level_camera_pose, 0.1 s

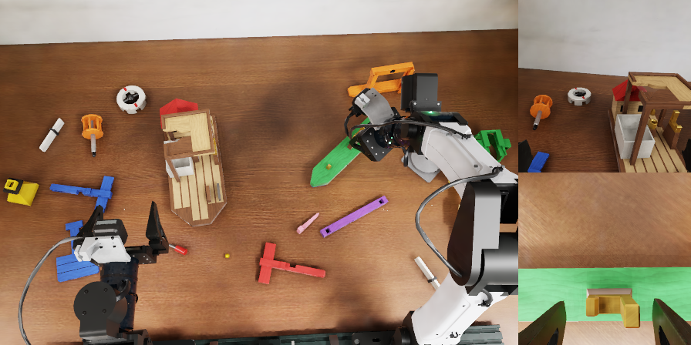R 227 834 422, -34 87 35, 72 0 70, 52. L -228 717 218, -4 8 100, 99 -9 5, 95. Camera 914, 0 93 37, 100 0 0
R557708356466587535572500570052 L443679304496508600599491505095

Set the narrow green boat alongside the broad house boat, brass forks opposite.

R556709356466587536572500570051
